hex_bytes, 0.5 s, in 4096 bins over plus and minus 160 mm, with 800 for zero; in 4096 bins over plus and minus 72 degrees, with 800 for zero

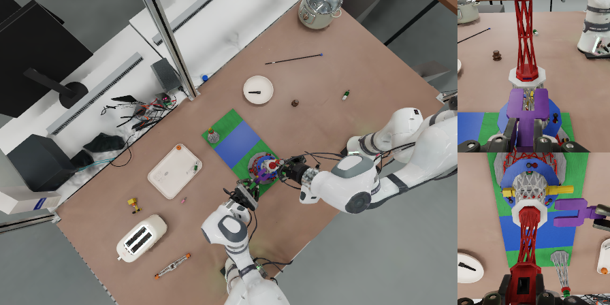R 221 798 65, -33 87 37, -75 0 -66, 24. L 133 919 -17, 65 48 59, 67 0 -74, 17. Camera 1181, 0 99 14, 100 0 0

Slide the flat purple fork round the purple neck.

800800800800800800FFF8408068898168037EDFF1
